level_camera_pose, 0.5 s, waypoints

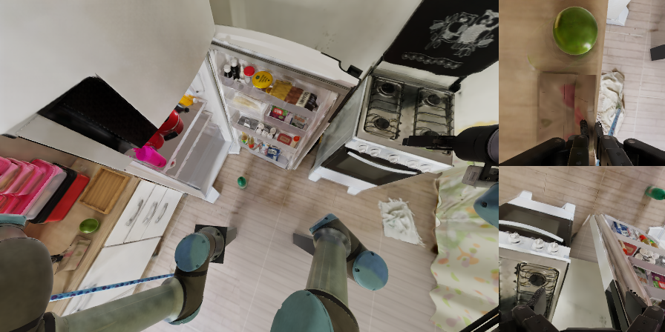R 475 440 211, 4 89 46, -99 -2 11, 87. L -852 742 -156, 4 100 -1, 96 -4 -27, 9. Camera 850, -4 95 32, 100 4 0
R619610303504589546401498511087 L287685211504600499596496473009

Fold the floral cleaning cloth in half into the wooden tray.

L275691214504600499596496473001
